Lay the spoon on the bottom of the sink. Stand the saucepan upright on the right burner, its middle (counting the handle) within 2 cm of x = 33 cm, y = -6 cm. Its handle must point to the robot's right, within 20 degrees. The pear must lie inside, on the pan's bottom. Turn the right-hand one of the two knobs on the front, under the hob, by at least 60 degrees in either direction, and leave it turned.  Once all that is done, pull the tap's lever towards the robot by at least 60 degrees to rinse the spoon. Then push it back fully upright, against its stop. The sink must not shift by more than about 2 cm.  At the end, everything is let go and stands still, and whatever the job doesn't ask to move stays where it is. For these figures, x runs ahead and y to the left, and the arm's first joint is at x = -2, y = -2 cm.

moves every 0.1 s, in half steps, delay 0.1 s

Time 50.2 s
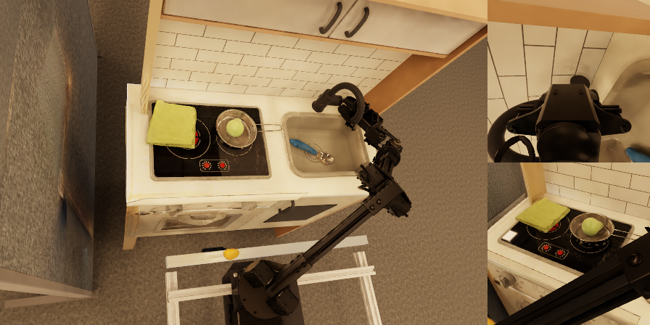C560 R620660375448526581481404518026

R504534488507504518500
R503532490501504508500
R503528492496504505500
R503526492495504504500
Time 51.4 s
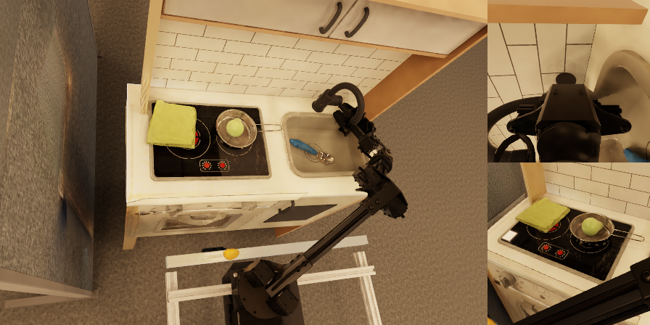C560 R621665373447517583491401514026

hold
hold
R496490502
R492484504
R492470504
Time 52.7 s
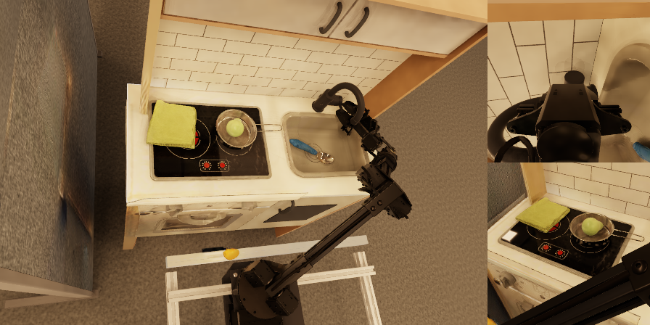C560 R621661373448520583494402519025

R495460524505498496500
R492458527506498495500
R491460528509498494500
R490462527510498497500
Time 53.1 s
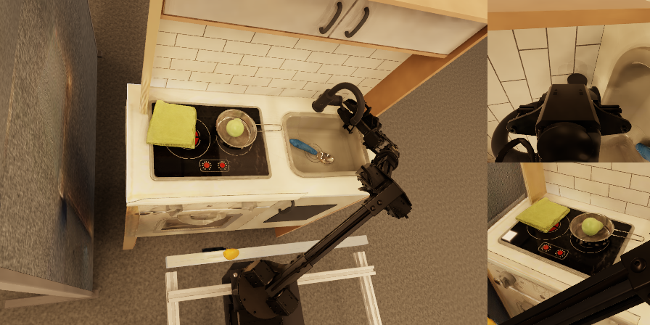C560 R621660374449522583493402521025

R488464529510498497500
R484468531510496497500
R484468531507496498500
R484472525507496498500
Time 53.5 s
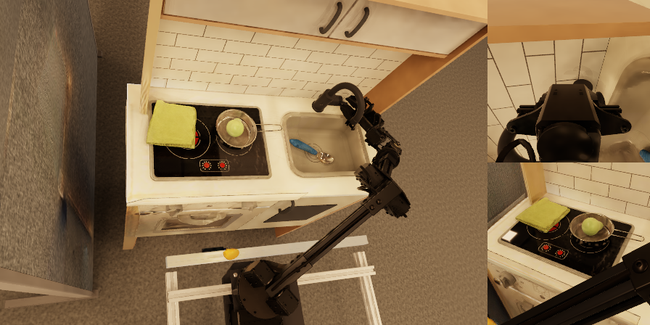C560 R622658376450521584493402520025

R480472523507496498500
R480474520507496498500
R480474520507496498500
R480474520507496498500
R480474520507496498500
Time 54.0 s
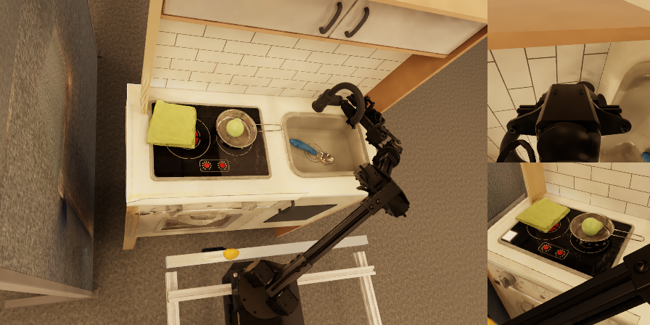C560 R623658377450521584493402520025

R481478516506496499500
R484484511506496499500
R487488508
R491492506
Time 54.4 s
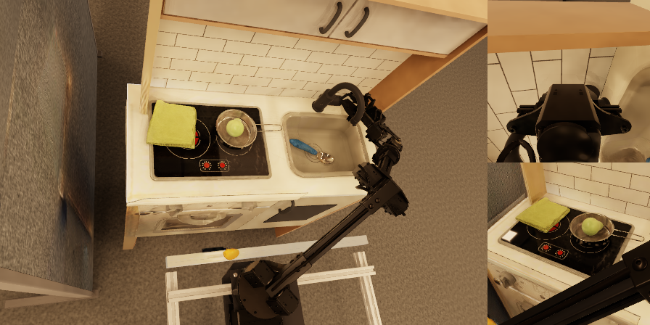C560 R622656379451520585492402518025

R494496501
R494496501
R496498502
R496498502
R496496502
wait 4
R501496488
R507492478
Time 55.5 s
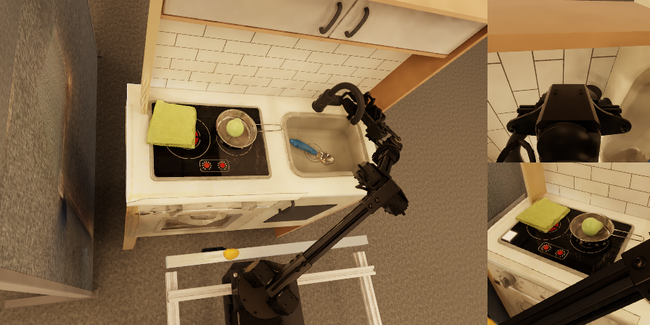C560 R622656379451520585492402518025

R515488466
R529492454
R540498453496504502517
R554506451494508501517
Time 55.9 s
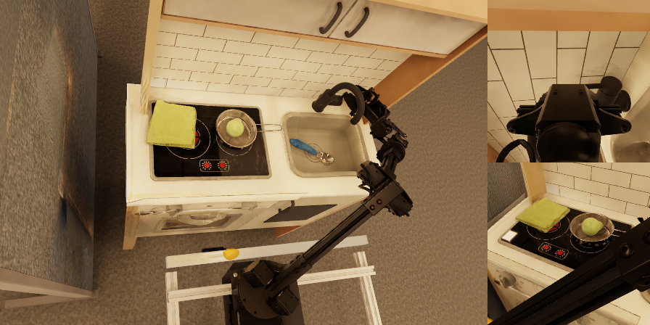C560 R619649377446517582490401513028

R560510453493510502510
R562512454493510502500
R558514459494512501500
R554514461494512501515
